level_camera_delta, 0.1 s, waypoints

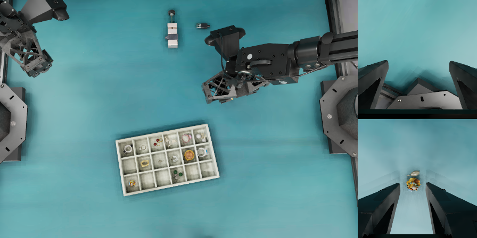R 133 774 219, 2 100 -1, 96 -2 29, 25. L -328 685 283, -1 100 -1, 61 0 -80, 63. Camera 794, 0 98 20, 100 0 0

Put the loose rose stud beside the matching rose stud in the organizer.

R500504502500500500501 L500500500500500500501
